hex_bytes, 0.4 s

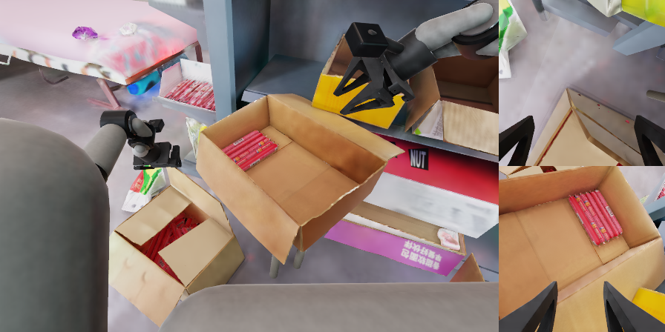R 168 237 389, -60 77 19, -14 -33 93, 39. L -263 552 535, 14 91 39, 99 -13 -4, 86. Base. Camera 901, 0 72 69, 100 0 0

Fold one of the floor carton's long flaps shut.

8008008008008008008D16EA7067327EA8278DA0A28008007F6
